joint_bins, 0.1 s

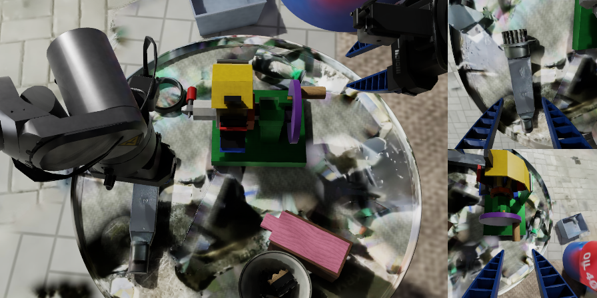R joints -83 -61 61 -67 67 -70 19, 523 -142 196, 17 53 -83, 98 1 21, 42. L joints -97 63 -94 -104 -86 -68 -147, 386 169 89, 6 0 -100, -8 -100 0, 57. Camera 126 34 797, 41 1 -91, 3 -100 0

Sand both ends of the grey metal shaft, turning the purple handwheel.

128 128 128 128 128 128 128 104 126 129 129 128 130 125 132 142
